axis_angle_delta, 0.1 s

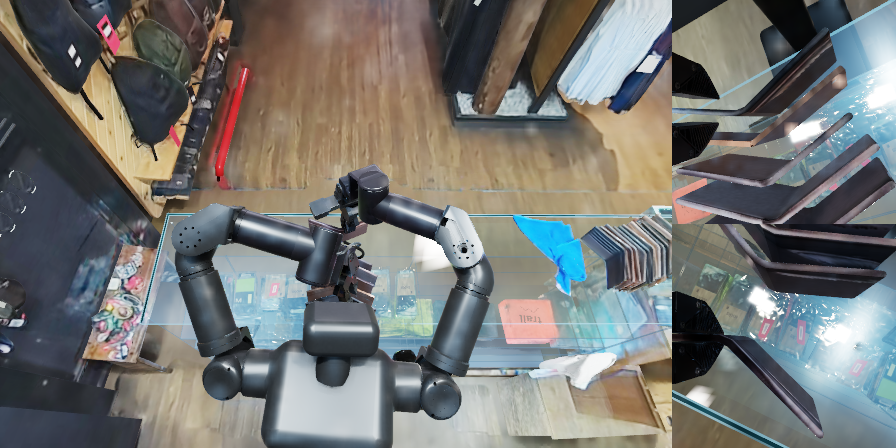R 484 -6 98, -1 4 -100, 87 50 1, 5. L 254 -31 119, -9 -22 -97, 93 -36 -1, 22. Camera -107 -5 1174, 49 3 -87, 9 -100 2

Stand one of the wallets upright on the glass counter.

right position: -0.2 -0.1 -0.2; rotation: 0.19 0.52 -0.83 0.8; gripper: 0.0
left position: 0.0 -0.2 0.0; rotation: 0.37 -0.24 -0.90 0.4; gripper: 2.0
